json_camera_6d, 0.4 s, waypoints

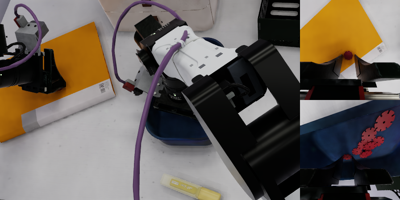R 110 27 742, 19 43 88, 34 -87 35, 30. L -234 -49 867, 47 -19 86, 88 18 -45, 41. Camera 689, -27 -45 -85
{"right": {"position": [0.110, 0.027, 0.742], "rotation": [-0.921, -0.231, 0.312, 0.338, -0.874, 0.350], "gripper": 0.030}, "left": {"position": [-0.234, -0.049, 0.867], "rotation": [0.067, -0.966, -0.248, 0.878, 0.176, -0.446], "gripper": 0.041}}

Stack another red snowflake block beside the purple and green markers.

{"right": {"position": [0.108, 0.025, 0.734], "rotation": [-0.920, -0.238, 0.313, 0.346, -0.867, 0.358], "gripper": 0.022}, "left": {"position": [-0.242, -0.058, 0.848], "rotation": [0.096, -0.964, -0.249, 0.869, 0.203, -0.452], "gripper": 0.040}}
